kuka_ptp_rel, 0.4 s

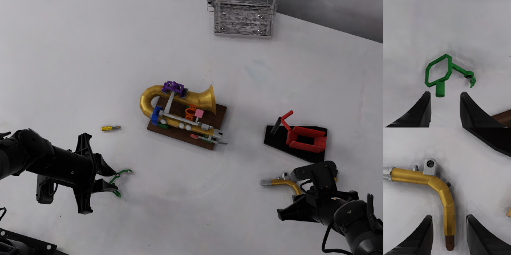R joints 2 102 -41 41 20 -65, 321 -221 27, 29 24 -93, 55 -83 -4, 29. L joints -3 87 -25 -59 38 -70, 210 184 57, 14 -49 -86, 89 45 -11, 27. Camera 91 -45 899, 32 12 -94, 34 -94 0

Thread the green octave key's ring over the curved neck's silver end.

R: PTP_REL {A1 0.39, A2 1.66, A3 -0.26, A4 2.80, A5 -1.15, A6 -2.66}
R: GRIP(28.9)
L: PTP_REL {A1 -1.22, A2 1.76, A3 0.39, A4 -3.25, A5 -1.53, A6 2.71}
L: GRIP(27.0)
